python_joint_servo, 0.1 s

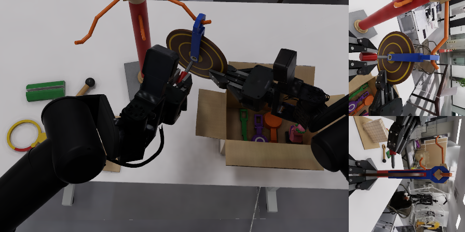R joints -35 -36 52 -81 -40 -1 31, 539 -27 204, 42 88 -21, 90 -43 0, 5. L joints -23 33 -36 -124 62 49 42, 494 51 243, 80 -33 -51, -37 -93 1, 18. Camera 137 33 861, 40 4 -91, 9 -100 0
right.servo_j([-0.603, -0.621, 0.904, -1.417, -0.706, -0.024, 0.535])
right.gripper.move(0.005)
left.servo_j([-0.405, 0.573, -0.628, -2.159, 1.087, 0.860, 0.728])
left.gripper.move(0.018)

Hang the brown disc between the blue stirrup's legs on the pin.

right.gripper.move(0.000)
left.servo_j([-0.431, 0.552, -0.636, -2.126, 1.079, 0.861, 0.718])
left.gripper.move(0.000)
